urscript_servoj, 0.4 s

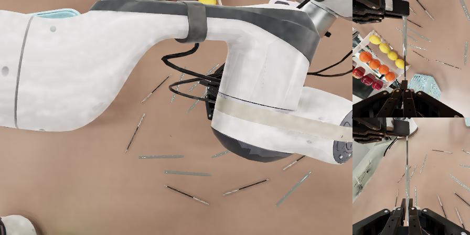R joints 9 27 26 -111 40 114 -93, 360 -75 162, -58 49 -65, 81 38 -45, 8. L joints -49 33 -32 -91 56 83 8, 345 35 250, 56 52 -64, -83 33 -45, 2. Camera 7 -2 851, 39 14 -91, 8 -99 -12
servoj([0.1594, 0.4747, 0.4596, -1.9290, 0.7012, 1.9942, -1.6292]) # right
rq_move(231) # right
servoj([-0.8574, 0.5673, -0.5543, -1.5898, 0.9752, 1.4438, 0.1393]) # left
rq_move(249) # left

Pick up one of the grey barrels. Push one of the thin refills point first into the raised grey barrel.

servoj([0.1921, 0.4858, 0.4710, -1.8599, 0.6874, 1.9664, -1.5574]) # right
rq_move(255) # right
rq_move(180) # left
